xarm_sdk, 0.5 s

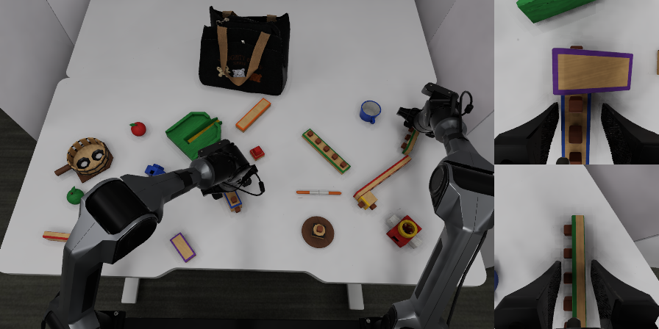R 543 -482 35, 43 -24 -87, -49 -87 0, 37. L 342 48 23, 17 8 -98, 45 -89 1, 53. Camera -3 -9 848, 44 1 -90, 3 -100 0
right.set_servo_cartesian([542.8, -482.0, 34.8, 180.0, -29.5, -29.3])
right.set_gripper_position(311)
left.set_servo_cartesian([342.0, 48.3, 22.7, 179.5, -10.7, 26.8])
left.set_gripper_position(447)

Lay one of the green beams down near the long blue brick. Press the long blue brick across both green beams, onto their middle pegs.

right.set_servo_cartesian([544.5, -484.7, 33.5, 180.2, -29.9, -29.5])
right.set_gripper_position(205)
left.set_servo_cartesian([341.6, 54.2, 18.6, 179.8, -10.3, 26.8])
left.set_gripper_position(329)
